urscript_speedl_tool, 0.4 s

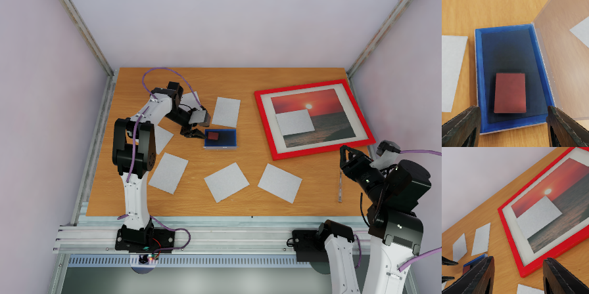R 371 611 259, -9 45 89, 81 55 -19, 37. L -54 826 438, 73 67 -14, -16 -4 -99, 49. Camera 891, 1 91 41, 100 -1 0

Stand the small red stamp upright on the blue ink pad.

speedl(in_tool([-0.001, 0.000, 0.000, 0.00, 0.00, 0.00]), a=5) # right
rq_move(152) # right
speedl(in_tool([-0.003, -0.001, 0.002, 0.00, 0.01, 0.01]), a=5) # left
rq_move(112) # left
